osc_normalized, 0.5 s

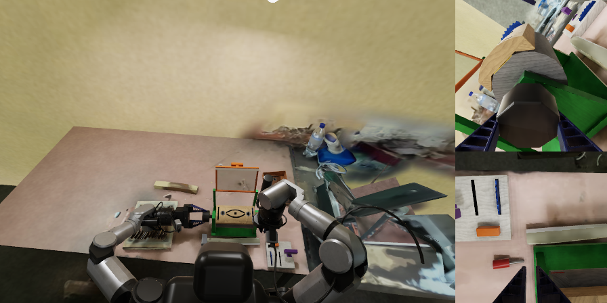R 308 -197 167, -13 2 -99, 1 100 2, 12. L 405 72 105, 0 -100 1, -55 -1 -84, 54. Camera -91 -22 1077, 70 -1 -71, 2 -100 3

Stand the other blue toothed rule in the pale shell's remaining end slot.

[-0.178, -0.167, -0.249, 0.036, 0.267, -0.036, 0.65, 0.000, 0.000, 0.000, 0.000, 0.000, 0.000, 0.42]
